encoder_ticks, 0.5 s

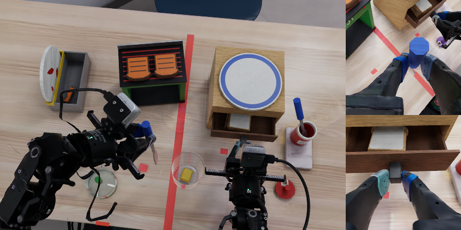R joints -16 17 -20 85 19 -18 5, 294 -139 99, 91 3 -42, 3 -100 0, 14. L joints 7 -32 7 124 -51 -15 60, 251 60 230, 46 -64 -61, -68 -70 23, 15. Camera 54 -10 899, 34 4 -94, 12 -99 0
1865,2241,1815,3010,2264,1844,2101,14,2133,1679,2132,3455,1470,1874,2729,15

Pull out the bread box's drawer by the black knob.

1763,2255,1818,3061,2262,1832,2152,0,2133,1679,2132,3455,1470,1874,2729,0
